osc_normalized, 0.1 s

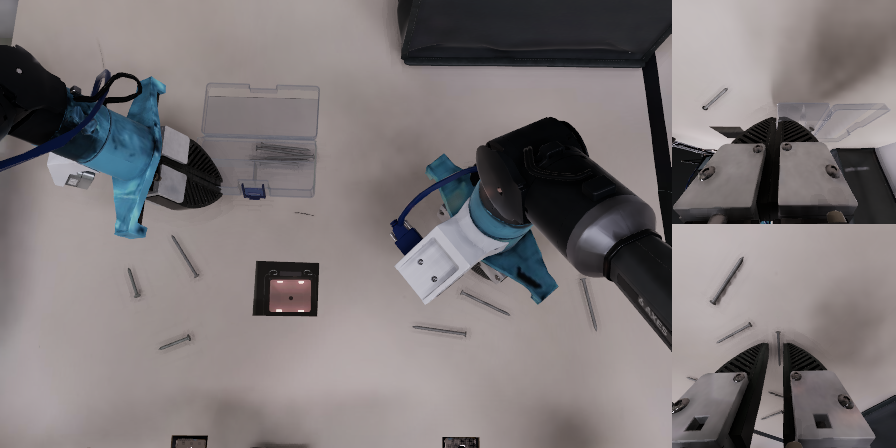R 280 -166 16, -2 -1 -100, 80 60 -2, 18. L 349 122 27, -3 -52 -85, 100 -4 -1, 2. Camera 119 -29 692, 27 1 -96, 0 -100 -1

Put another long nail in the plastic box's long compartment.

[0.000, 0.000, 0.000, 0.000, 0.001, -0.005, 0.73, 0.000, 0.000, 0.000, 0.000, 0.000, 0.000, 1.00]
